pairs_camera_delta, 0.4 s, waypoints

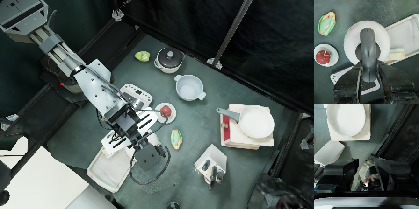R 413 113 457, -8 32 94, 99 16 3, 30. L -62 106 523, 11 45 88, -80 57 -19, 16. Camera 730, 0 -35 -94

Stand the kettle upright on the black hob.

R: position x=+0 y=+1 z=+0 rotation rx=-0.1 ry=+0.0 rz=+0.1 grip=+1 | L: position x=-60 y=-120 z=+54 rotation rx=+0.3 ry=-2.4 rz=-5.1 grip=-16
